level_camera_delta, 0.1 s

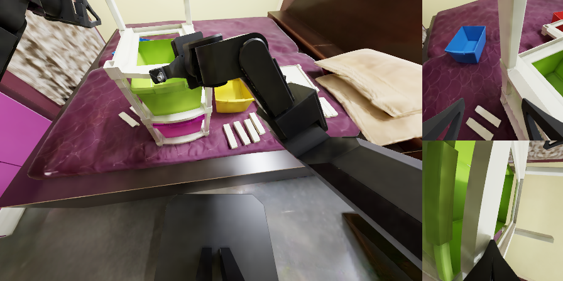R -82 181 362, -52 38 76, -21 -92 32, 0. L -384 123 505, 2 54 84, 99 12 -11, 70. Base. Camera 590, 0 87 50, 100 0 0

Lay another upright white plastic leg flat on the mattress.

R502522500495500497500 L512481517508486495500 B500500500
